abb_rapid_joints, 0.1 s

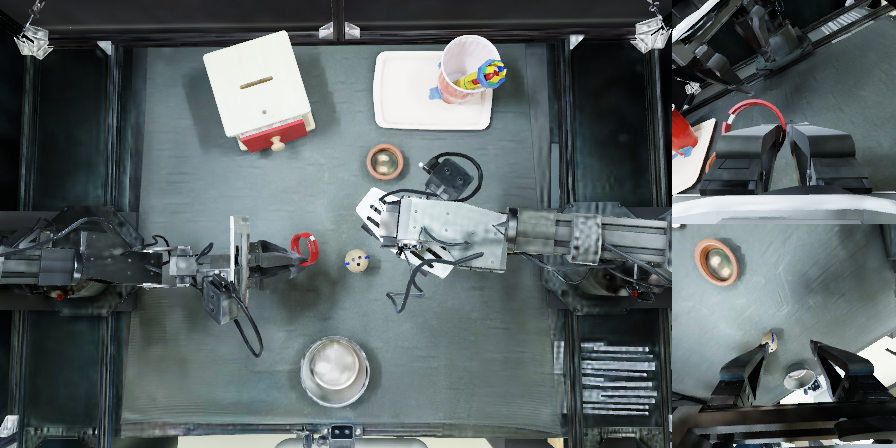R joints -7 8 6 3 82 123, 25 -99 147, -6 -10 -99, -63 -77 11, 61. L joints -4 -8 60 -7 -38 32, -5 60 157, 0 -97 -25, -89 11 -44, 3. Camera 3 -6 849, 8 1 -100, 0 -100 -1
T_ROB_R: MoveAbsJ [-7.0,8.0,6.0,3.2,81.6,122.8], vmax, fine, tool0;
T_ROB_R: g_MoveTo 61.1;
T_ROB_L: MoveAbsJ [-3.6,-8.5,59.8,-6.8,-38.3,31.8], vmax, fine, tool0;
T_ROB_L: g_MoveTo 2.9;

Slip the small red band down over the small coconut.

T_ROB_R: MoveAbsJ [-15.9,6.1,3.9,13.2,83.7,111.9], vmax, fine, tool0;
T_ROB_R: g_MoveTo 62.6;
T_ROB_L: MoveAbsJ [-4.7,-3.2,59.8,-14.9,-48.7,44.1], vmax, fine, tool0;
T_ROB_L: g_MoveTo 0.0;
